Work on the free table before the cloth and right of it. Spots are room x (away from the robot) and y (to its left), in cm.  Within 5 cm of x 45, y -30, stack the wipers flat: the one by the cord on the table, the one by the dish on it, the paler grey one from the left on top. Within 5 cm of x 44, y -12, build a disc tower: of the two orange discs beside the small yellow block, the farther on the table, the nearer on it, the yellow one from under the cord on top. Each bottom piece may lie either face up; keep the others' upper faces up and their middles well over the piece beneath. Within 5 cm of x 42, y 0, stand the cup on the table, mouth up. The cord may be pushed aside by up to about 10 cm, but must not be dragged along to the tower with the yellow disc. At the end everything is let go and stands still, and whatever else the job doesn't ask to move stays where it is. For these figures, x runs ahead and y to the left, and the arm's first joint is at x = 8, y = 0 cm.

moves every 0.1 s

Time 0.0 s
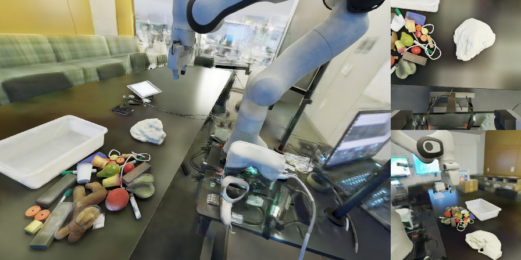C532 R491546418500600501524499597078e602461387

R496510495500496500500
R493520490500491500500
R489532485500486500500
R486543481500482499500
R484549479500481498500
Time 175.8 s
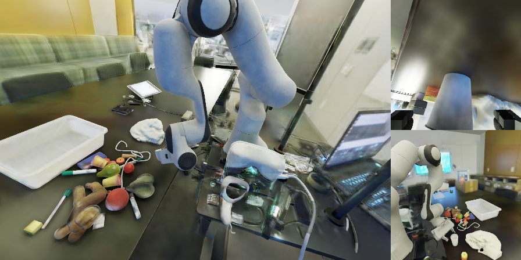C532 R492635412478549584408517466076e505491378

R507446479496509501500
R505445486493514503500
R503445492491519505500
R503447494488521505500
R503448496487522505500
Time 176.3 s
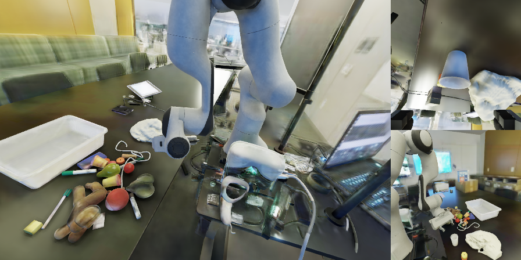C532 R491618407492554584401508485076e518475381

R503449496486522505500
R504452496487520505500
R504455496488518505500
R506469497491511503500
R508481497494506501500
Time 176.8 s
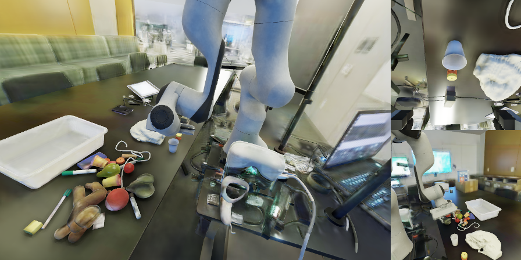C532 R489603406506564577400499509076e532464388

R510492497496502499500
R510498497497500498500
R509499497497499497500
R507499497497500498500
R506498498497500498500
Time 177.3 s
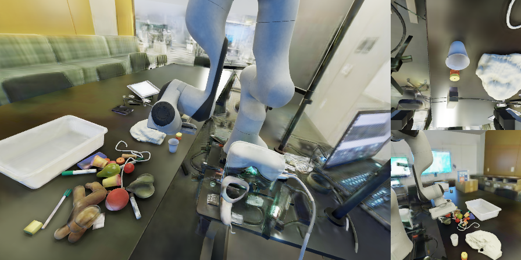C532 R491603406508565576401499510076e535462389

R503497499
R502496500
R501497500
R500498500
hold
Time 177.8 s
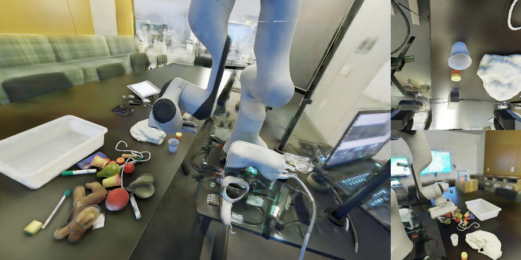C532 R492602406508566574401500510076e537461389

hold
hold
hold
hold
hold
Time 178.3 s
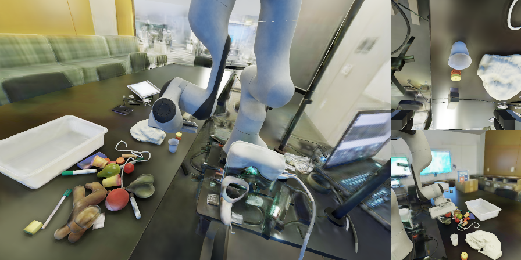C532 R492602406508566574401500510076e537461389

hold
hold
hold
hold
hold
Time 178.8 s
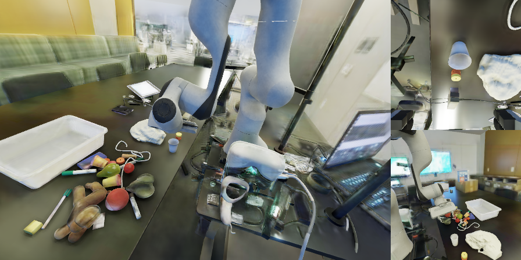C532 R492602406508566574401500510076e537461389

hold
hold
hold
hold
hold
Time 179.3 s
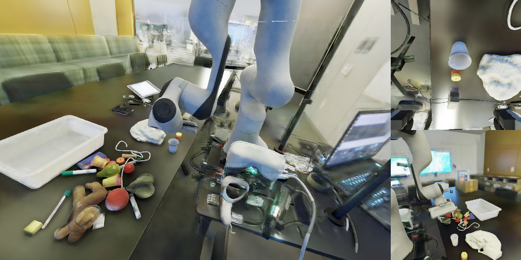C532 R492602406508566574401500510076e537461389

done
